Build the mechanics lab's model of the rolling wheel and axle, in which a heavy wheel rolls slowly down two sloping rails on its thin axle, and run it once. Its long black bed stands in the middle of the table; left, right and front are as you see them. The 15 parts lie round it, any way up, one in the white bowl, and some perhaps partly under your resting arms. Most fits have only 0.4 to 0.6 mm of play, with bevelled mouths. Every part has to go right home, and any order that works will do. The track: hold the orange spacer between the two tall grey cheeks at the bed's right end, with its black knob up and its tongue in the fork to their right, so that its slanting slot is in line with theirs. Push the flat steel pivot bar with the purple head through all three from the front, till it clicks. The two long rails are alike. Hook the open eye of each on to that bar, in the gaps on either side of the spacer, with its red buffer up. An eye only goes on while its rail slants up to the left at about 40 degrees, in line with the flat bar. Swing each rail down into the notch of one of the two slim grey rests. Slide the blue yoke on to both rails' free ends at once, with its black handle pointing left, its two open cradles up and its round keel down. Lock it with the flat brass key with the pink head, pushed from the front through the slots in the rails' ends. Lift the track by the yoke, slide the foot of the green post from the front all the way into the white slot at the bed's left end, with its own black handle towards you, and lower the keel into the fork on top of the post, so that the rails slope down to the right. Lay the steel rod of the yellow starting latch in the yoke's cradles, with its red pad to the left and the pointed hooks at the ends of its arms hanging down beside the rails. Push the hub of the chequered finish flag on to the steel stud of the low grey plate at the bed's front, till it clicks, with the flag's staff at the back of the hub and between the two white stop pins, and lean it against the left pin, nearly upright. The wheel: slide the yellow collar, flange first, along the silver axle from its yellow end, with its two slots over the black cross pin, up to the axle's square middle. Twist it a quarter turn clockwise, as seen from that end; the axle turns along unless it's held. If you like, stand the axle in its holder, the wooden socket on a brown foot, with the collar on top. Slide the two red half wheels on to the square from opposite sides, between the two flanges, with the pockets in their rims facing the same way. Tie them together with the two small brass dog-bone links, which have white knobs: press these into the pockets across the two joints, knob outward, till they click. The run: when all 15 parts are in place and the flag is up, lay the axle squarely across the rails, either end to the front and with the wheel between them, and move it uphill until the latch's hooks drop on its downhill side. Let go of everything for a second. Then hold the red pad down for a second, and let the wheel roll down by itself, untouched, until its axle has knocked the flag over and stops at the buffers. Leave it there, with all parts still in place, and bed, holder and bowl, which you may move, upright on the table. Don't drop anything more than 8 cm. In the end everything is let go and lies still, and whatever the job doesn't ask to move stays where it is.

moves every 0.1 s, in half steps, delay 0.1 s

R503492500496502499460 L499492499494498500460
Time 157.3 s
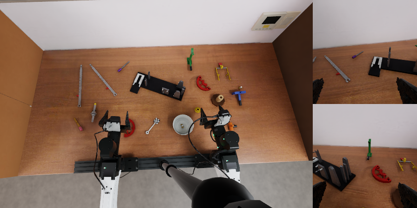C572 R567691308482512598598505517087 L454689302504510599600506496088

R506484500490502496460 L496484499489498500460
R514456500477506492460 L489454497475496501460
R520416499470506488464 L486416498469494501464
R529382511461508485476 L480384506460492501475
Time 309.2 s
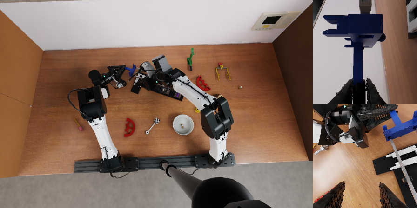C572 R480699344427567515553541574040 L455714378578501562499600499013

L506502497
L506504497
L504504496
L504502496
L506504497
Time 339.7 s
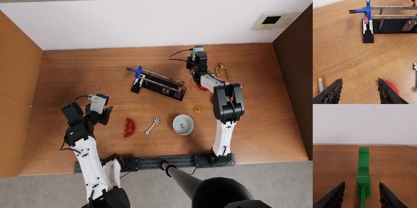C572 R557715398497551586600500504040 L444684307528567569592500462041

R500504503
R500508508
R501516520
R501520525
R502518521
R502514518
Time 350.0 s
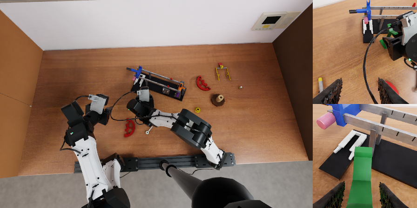C572 R484723339496551586600498506040 L444684307528567569592500462041

R500492506
R500492506
R500494506
R502494504
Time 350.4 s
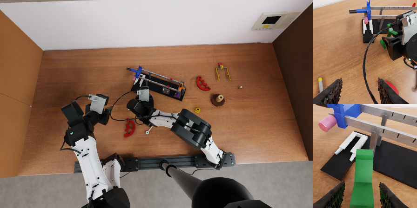C572 R484723339495551586600499506040 L444684307528567569592500462041

R502494504
R500496503
R500496503
R500496503
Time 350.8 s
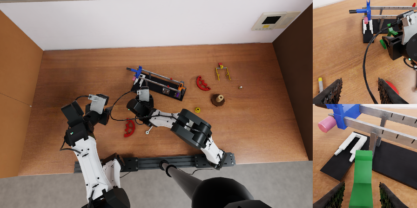C572 R484723340496550586600498506040 L444684307528567569592500462041

R499496501
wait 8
R497496492
R495492485
R495482468
R497472453
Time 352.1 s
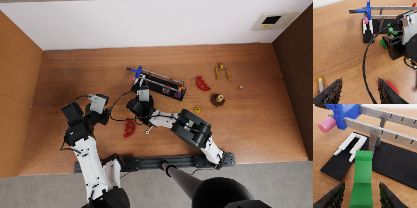C572 R484723338497550586600497506040 L444684307528567569592500462041

R496454446
R501446443
R507448446
R510450449
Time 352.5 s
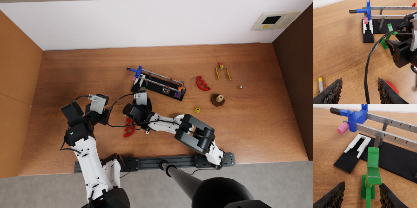C572 R481714330495550587600498507040 L444684307528567569592500462041

R513438446
R511420442499504504500
R513404469491496497491
R510394498484488491491
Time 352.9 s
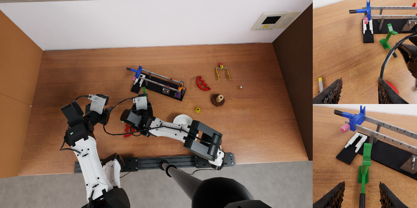C572 R484705321498553585599491508036 L444684307528567569592500462041

R507426562470470480495 L507512507496498502500
R507470614457454467500 L515522514492498503500
R516514623445430459500 L535554530483490506500
R513550600438408455500 L552584541475482509500
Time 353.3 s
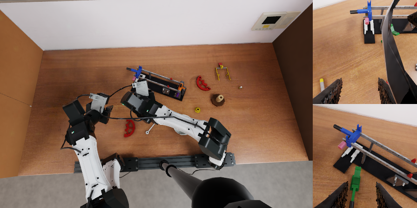C572 R490690341495569572595481525032 L448685313526568568592504461041

R506566558438392463500 L575612540473468511500
R498558537443388479500 L582626536475454515500
R496554518453394497500 L583626520488446513500
R493556513463402509500 L574626507499440510500
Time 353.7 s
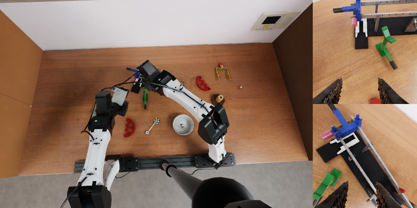C572 R496696353479586546573482566032 L468701321517572568594508468041

R496568499471414514500 L557620480509440505500
R495578490475422515500 L546614463516442501500
R494570483481436517500 L532596443521446495500
R495564482483448517500 L522582430525450491500
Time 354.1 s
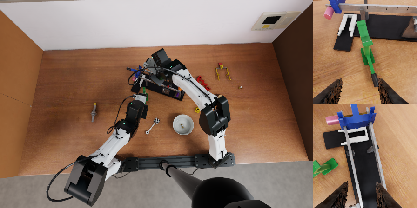C572 R499702356464588531552491585032 L482715318507564576598508483041

R495556476485462513500 L504566432529456486500
R495554473483472509500 L490554441529460484500
R492550473486480506500 L470548471518468492500
R494546475485486505500 L460542498507476501500
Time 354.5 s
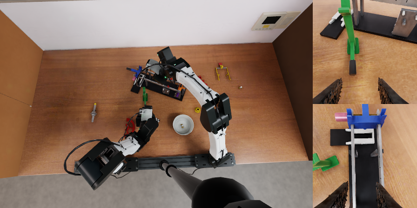C572 R499704356456586525540494591032 L488724311503551586600498498041

R495544476486490503500 L463530507502484504500
R497544477486492503500 L469522504499490507500
R498544479484492502500 L477514498500494506500
R498542479484492502500 L482510496500494506500
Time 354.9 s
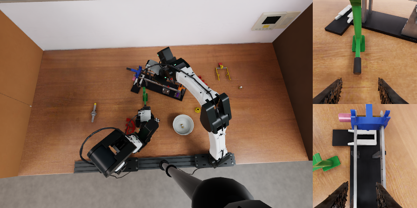C572 R498706355454586523538496592032 L486727313499550587600498503041

R500536483487494502500 L484510493499496507500
R502522486492496500500 L483508492499496507500
R501510490 L484506493497496506500
R500502497 L484506493497496506500
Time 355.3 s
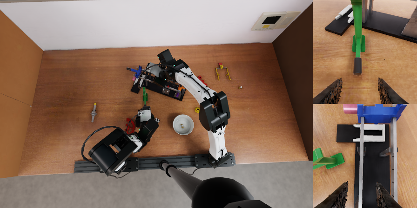C572 R498709353454587518536500593032 L486727313498550587600498503041

L484506493499496504500
L487502496
L490504496
L494502497
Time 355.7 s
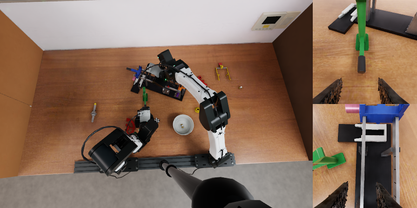C572 R498709353453587518536500593032 L484728312496550586600500504041

hold
hold
hold
hold
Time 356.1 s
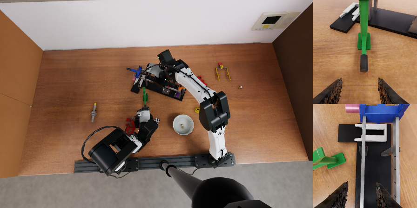C572 R498709353453587518536500593032 L484728312496550586600501505041

hold
R494502500 L502502504
R489508500 L502504507
R482520502 L503512514
R478530506 L505518521
R480524506500502500500 L508514518
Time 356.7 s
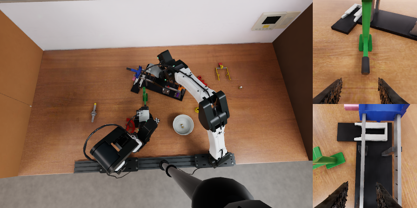C572 R498712354454587517536501593032 L482729313494550586600500507041

R477522503 L515510525499506501500
R476516505 L522506532501508499500
R475512509 L522510535501508499500
R478504509 L522510526499508499500
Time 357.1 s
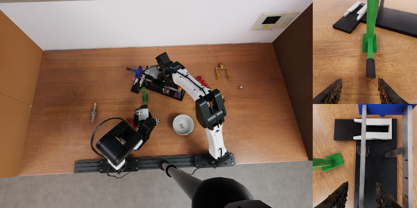C572 R496718353454588515535502594032 L481731316492550587600501508041

R480498509 L522508521499508499500
R482494510506502503500 L522506523500508497500
R481492512506502503500 L520508525500508497500
R482492510506502503500 L520508525500508497500
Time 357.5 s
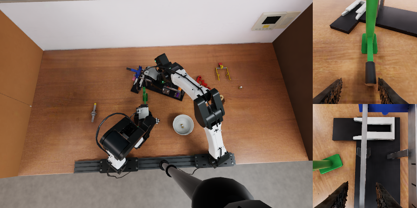C572 R496720353454588515535503593032 L481733318493550586600502508041

R482490510506502503500 L520508522500508497500
R482486510507502501500 L522506521500508497500
R483484509507502501500 L522504518499506499500
R483484509506502503500 L522500515500506497500
